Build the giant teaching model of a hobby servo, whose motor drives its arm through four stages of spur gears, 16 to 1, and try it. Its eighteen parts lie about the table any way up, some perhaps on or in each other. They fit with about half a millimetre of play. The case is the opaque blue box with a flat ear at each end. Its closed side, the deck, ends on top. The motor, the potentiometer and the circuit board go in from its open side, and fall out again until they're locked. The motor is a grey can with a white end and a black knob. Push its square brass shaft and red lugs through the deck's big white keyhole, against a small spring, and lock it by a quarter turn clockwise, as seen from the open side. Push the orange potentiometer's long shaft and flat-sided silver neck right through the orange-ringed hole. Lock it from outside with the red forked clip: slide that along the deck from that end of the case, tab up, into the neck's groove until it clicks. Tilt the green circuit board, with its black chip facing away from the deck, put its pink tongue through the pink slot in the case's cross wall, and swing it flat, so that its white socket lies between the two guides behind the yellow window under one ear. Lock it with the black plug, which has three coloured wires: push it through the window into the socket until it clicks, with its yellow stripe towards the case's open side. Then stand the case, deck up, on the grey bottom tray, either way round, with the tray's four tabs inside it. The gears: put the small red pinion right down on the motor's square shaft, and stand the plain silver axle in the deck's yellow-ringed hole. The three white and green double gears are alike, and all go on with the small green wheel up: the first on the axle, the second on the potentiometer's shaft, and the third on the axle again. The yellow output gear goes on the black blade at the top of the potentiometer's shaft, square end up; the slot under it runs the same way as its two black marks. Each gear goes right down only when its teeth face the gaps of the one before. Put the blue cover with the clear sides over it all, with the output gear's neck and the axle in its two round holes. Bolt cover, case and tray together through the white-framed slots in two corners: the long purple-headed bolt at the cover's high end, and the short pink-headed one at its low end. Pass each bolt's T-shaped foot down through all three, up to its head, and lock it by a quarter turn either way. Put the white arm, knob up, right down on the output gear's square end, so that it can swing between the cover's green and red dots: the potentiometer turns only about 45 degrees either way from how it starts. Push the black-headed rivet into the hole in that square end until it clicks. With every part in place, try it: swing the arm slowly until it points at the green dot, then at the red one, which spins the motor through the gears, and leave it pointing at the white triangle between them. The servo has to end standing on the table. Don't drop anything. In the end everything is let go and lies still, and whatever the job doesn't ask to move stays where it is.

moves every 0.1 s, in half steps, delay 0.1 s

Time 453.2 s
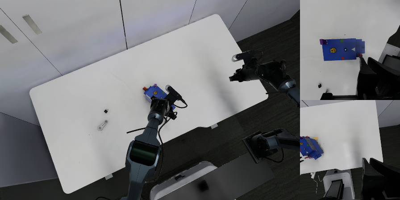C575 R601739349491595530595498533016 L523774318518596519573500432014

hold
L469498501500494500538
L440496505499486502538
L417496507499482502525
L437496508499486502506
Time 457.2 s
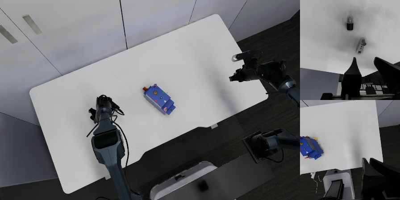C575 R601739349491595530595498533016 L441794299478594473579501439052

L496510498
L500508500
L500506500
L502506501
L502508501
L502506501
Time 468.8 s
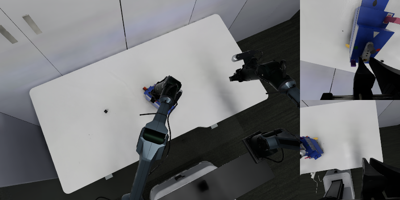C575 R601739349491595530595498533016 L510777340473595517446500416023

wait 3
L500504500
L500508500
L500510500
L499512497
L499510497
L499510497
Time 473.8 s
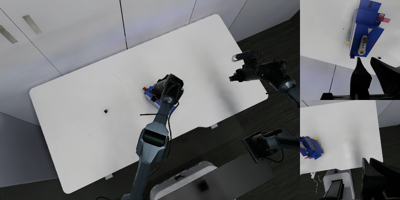C575 R601739349491595530595498533016 L510769340472594518447500415031

L511500496
L511500496
L511500496
L508500497
L505500498
hold
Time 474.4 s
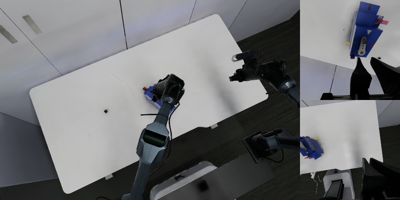C575 R601739349491595530595498533016 L511769339473595517447500415031

hold
hold
L498498499503486495521
L496494500508472488521
L492492498510460483512
L487492499511454481500
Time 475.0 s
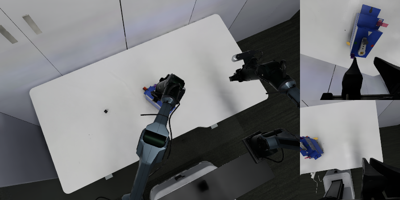C575 R601739349491595530595498533016 L512768338475595517455504411051

L485496499511452481500
L484498501511452481500
L480500500510452483500
L480500500508452482500
L478500499508450482500
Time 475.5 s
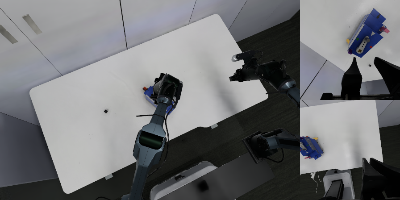C575 R601739349491595530595498533016 L509766337480597515486513402052

L476502500508450482500
L474504499508450484500
L474504499508450484500
L472506498505450485500
L470506499505450485500
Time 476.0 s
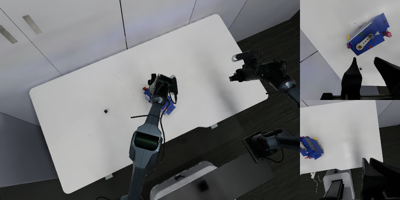C575 R601739349491595530595498533016 L506766335485598513519516403052

L468508498505450485500
L466508497505450485500
L466508497505450485500
L466508497506448487500
L464510496506448487500
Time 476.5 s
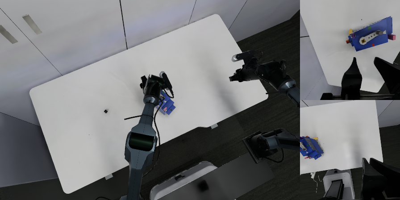C575 R601739349491595530595498533016 L500767333489599510550514415052

L464510496504448486500
L464510496504448486500
L462510496504448486500
L460512497503448488500
L460514497503450488500
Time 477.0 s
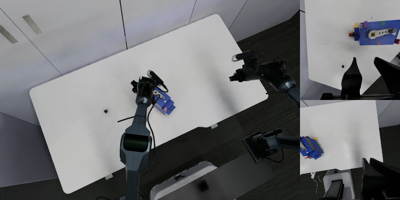C575 R601739349491595530595498533016 L494769331493599508577510437052

L460514497503450488500
L462512496503448488500
L460512497503448488500
L460514497502448490500
L460514497502448490500
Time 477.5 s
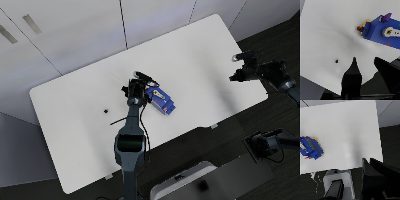C575 R601739349491595530595498533016 L487771329497600506593505465052

L458514496502448490500
L458514496502448490500
L458516496502448490500
L459516494502448490500
L459516494502448490500
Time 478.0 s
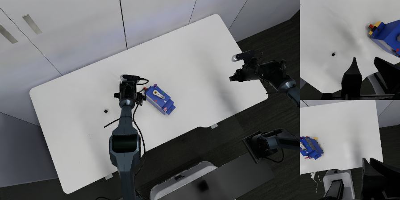C575 R601739349491595530595498533016 L481773327500600505600500494052

L458516496502448492500
L458516496502448492500
L458516496502448492500
L459520494502448492500
L459520494500446491500
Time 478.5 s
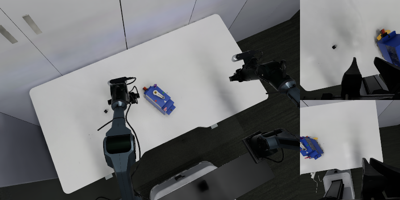C575 R601739349491595530595498533016 L474775325504600505595494530052

L459520494500446491500
L459522494500448491500
L458526491500448491500
L458528491500448491500
L459530489498448490500
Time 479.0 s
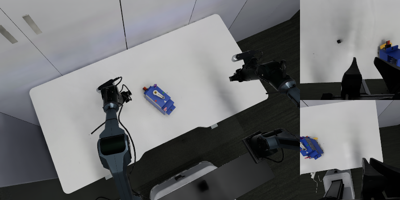C575 R601739349491595530595498533016 L467777323507599507579490560052

L460532490497448492500
L462532491497448492500
L462532491497446492500
L463532489498446490500
L461530488498446490500
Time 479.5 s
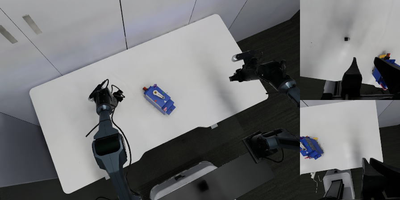C575 R601739349491595530595498533016 L460780322510599508555488583052

L461530488497448492500
L463532489497448492500
L465532490497448492500
L467532491498448490500
L467532491498448490500
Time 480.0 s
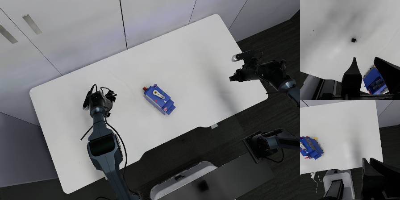C575 R601739349491595530595498533016 L455783320512599510527487595052

L467532491498448490500
L468530489497446492500
L469530490497446492500
L471532491495446491500
L471532491496448489500
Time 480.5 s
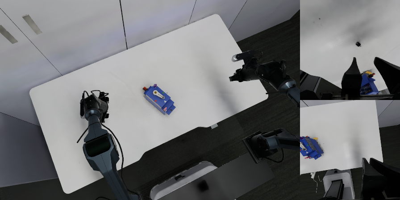C575 R601739349491595530595498533016 L450787319514598513490488599052

L473532492496448489500
L472528494498448490500
L474528494498446490500
L477528493498446490500
L479530492496448489500
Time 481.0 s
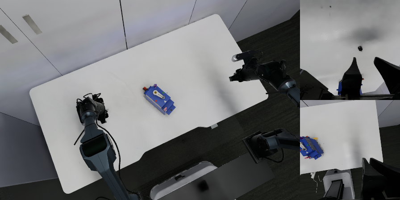C575 R601739349491595530595498533016 L447790319516597516461492592052

L486526493496462494500
L486526493497462492500
L486526493495458491500
L487530494496452489500
L488530492494448489500
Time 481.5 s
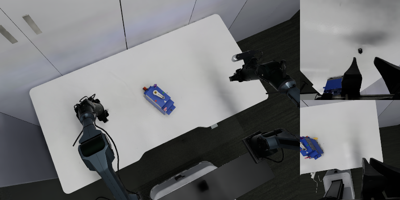C575 R601739349491595530595498533016 L445792319517597518435497576052

L490526493497462492500
L491520491497478496500
L493518492498490499500
L493516492498494499500
L491516491498494499500
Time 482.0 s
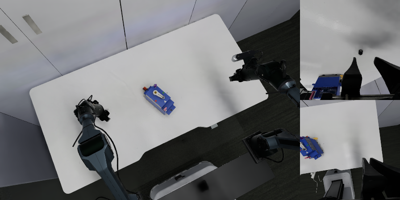C575 R601739349491595530595498533016 L445793319517596520425500567052

L491516491498494499500
L493514492
L495508496
L498504499
hold
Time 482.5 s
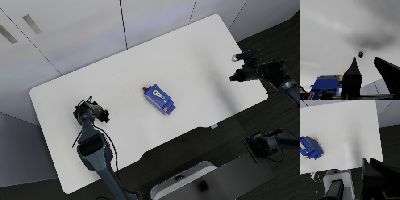C575 R601739349491595530595498533016 L444795318517597519424500565052

hold
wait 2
L503514504500500500485
L506524507500500500485
L507530510500500500492
L503526512
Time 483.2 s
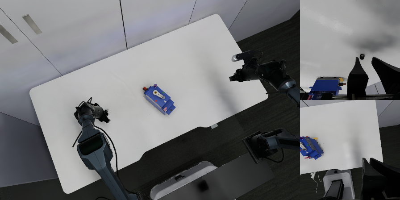C575 R601739349491595530595498533016 L444799317518597518423502564038

L502518514
L502514514
L505512513
L505512513
L507514514
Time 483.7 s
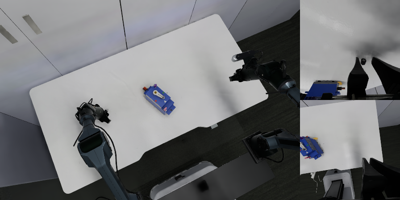C575 R601739349491595530595498533016 L444803318517597518422502563038

L507510514
L506504511
L506498511
L504496511
L504496511
L504496511
L505496509
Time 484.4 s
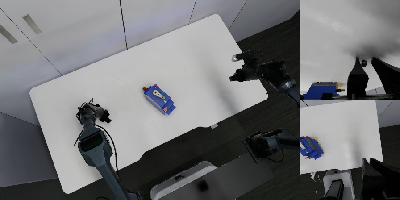C575 R601739349491595530595498533016 L445805319517597519422501563038

L505498504
hold
hold
hold
L498500499500500500462
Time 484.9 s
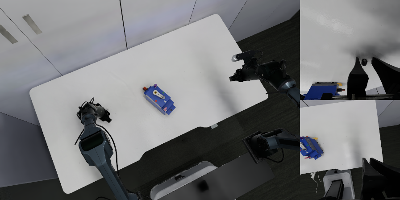C575 R601739349491595530595498533016 L445805319517597519423501564038

L498500499500500500462
L497500501500500500477
L498500499500500500488
L498500499500500500488
L501500498500500500488
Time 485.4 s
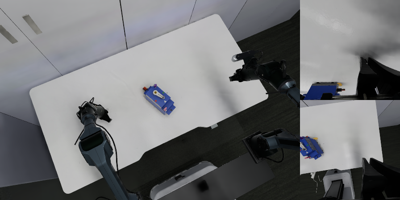C575 R601739349491595530595498533016 L445805320517597519423501564014

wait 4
L501476498
L501452498
L503452499502512510490
L504464502504524520490
L510478502505536527490
L514484509509542528490
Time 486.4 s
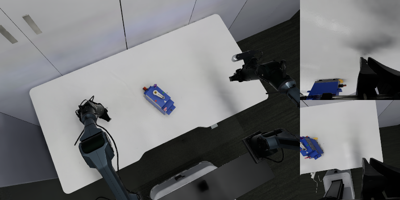C575 R601739349491595530595498533016 L446799320512597521429494570014

L517482517511544529490
L519478520511544529490
L522476524511542529490
L526476525513544528490
L527474528514544526490
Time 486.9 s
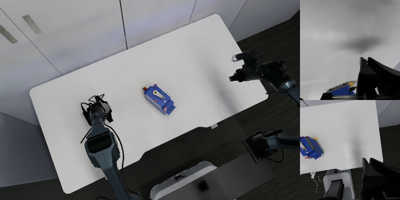C575 R601739349491595530595498533016 L450796323502597526454478586014

L528474529514544526490
L532472531514544526490
L536470532514544526490
L538470533516544527490
L539470534516544527490
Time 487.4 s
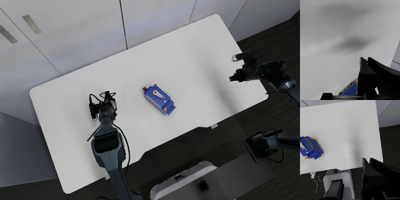C575 R601739349491595530595498533016 L457792329496594535484465592014

L539468534517544526490
L541468535517546526490
L543466536517546526490
L545466536519546525490
L547464535519544525490
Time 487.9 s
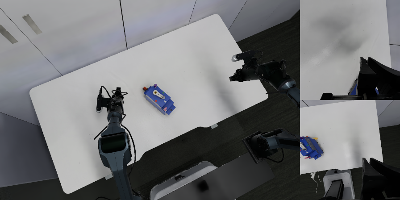C575 R601739349491595530595498533016 L464788334494589545514456589014

L548464534519544525490
L551464533520544523490
L551464533522544524490
L552462531522544524490
L553462529522544524490
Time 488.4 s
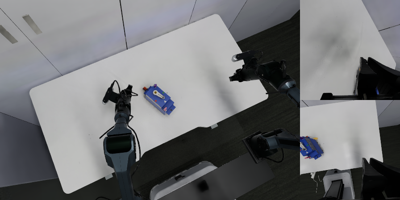C575 R601739349491595530595498533016 L475783340497581558547450573014

L553460527522544524490
L556460526522544524490
L555460524525544523490
L556460522525544523490
L555460519525544523490
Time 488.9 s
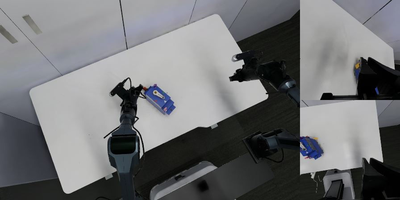C575 R601739349491595530595498533016 L485778345504573568571450549014

L556460517525544523490
L555462515527544522490
L554462512527544522490
L554462508527542522490
L555462506528542520490
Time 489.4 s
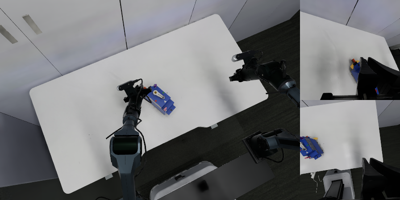C575 R601739349491595530595498533016 L494773347515563576587456519014

L550462501528542520490
L547464498528542520490
L545466494528542520490
L544468492531542519490
L539470487531542519490
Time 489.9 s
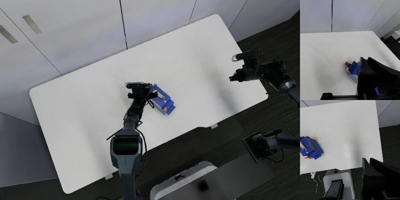C575 R601739349491595530595498533016 L503768346530552580593466487014

L535474486532540517490
L529480480530540516490
L525486479530540516490
L524496476531540514490
L523502475531540514490
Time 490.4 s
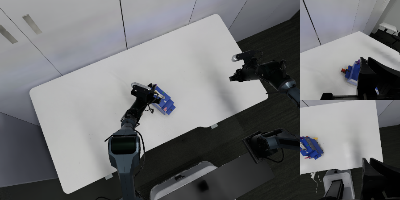C575 R601739349491595530595498533016 L509764343547540579588482457014

L517508477532538511490
L514510480533538509490
L510510487526528506490
L507508494518518504490
L503508499513510501490
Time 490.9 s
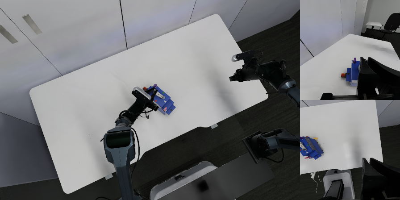C575 R601739349491595530595498533016 L511768340560529574578496438014

L504510502511508501490
L504512502508508502490
L502508501506506501490
L502502501506504501490
L501496503504504500490
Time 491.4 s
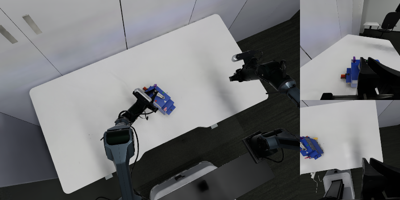C575 R601739349491595530595498533016 L512771339563528573576499435014

L501494503
L499494502
L499496502
hold
hold
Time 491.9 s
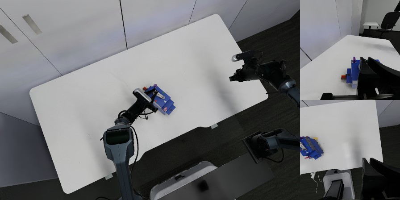C575 R601739349491595530595498533016 L512770340563527573575500434014

hold
hold
hold
L499504497502500496490
L500506496
L500508496504500497490
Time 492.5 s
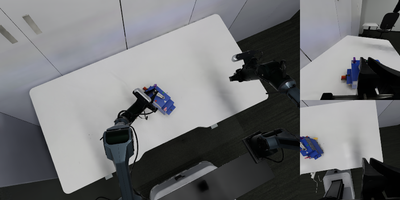C575 R601739349491595530595498533016 L512770339564525572575499434014

L499508497
L498508499
L496508503
L496510503
L496512503
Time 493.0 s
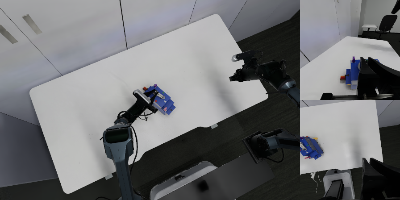C575 R601739349491595530595498533016 L512771339565523572574499433014

L496512503
L496512500
L496510500
L496508500
L497506501
